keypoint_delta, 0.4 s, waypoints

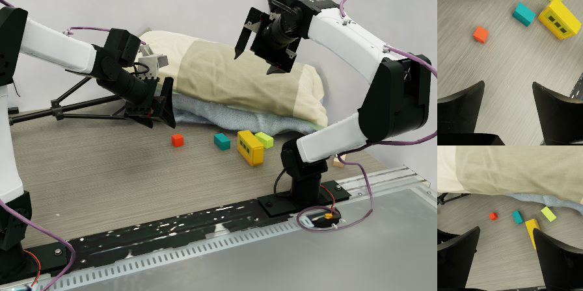R 83 323 1027, -27 49 83, 89 46 2, 87. L -142 458 976, 54 65 54, 81 -23 -54, 77. Camera 580, 0 47 88, 100 0 0

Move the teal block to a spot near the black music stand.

L592567614517491433591445494
